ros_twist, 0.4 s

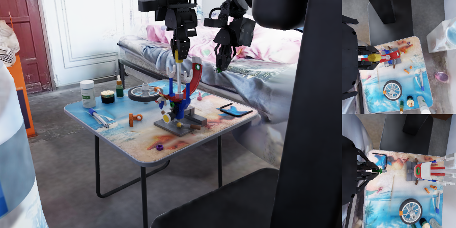R 355 -219 163, -1 24 -97, 100 5 0, 7. L 344 5 245, 0 0 -100, 97 -23 0, 24. Camera -349 657 461, 69 -61 -40, -66 -75 0

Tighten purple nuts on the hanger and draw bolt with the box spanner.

right_twist: {linear: {x: 0.000, y: 0.000, z: 0.000}, angular: {x: 0.00, y: 0.00, z: 0.00}}
right_gripper: {position: 0.000}
left_twist: {linear: {x: -0.001, y: -0.001, z: 0.000}, angular: {x: 0.01, y: -0.02, z: -0.61}}
left_gripper: {position: 0.000}
